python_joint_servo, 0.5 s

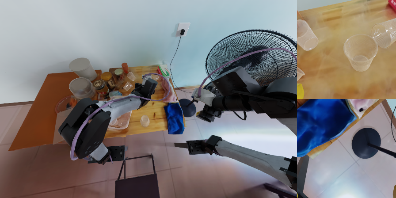R joints 33 67 81 -86 10 -28, 193 -219 264, 34 1 -94, 81 -51 28, 88. L joints -41 108 65 5 -34 -17, 428 58 133, 86 -1 -51, -7 -99 -10, 87. Camera 46 73 638, 46 -6 -89, -6 -100 3
right.servo_j([0.577, 1.166, 1.406, -1.506, 0.173, -0.485])
right.gripper.move(0.088)
left.servo_j([-0.720, 1.880, 1.139, 0.079, -0.599, -0.295])
left.gripper.move(0.087)

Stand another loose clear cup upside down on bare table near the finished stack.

right.servo_j([-0.002, 1.049, 1.362, -1.388, -0.072, -0.267])
right.gripper.move(0.094)
left.servo_j([-0.731, 2.142, 1.230, 0.347, -0.704, -0.380])
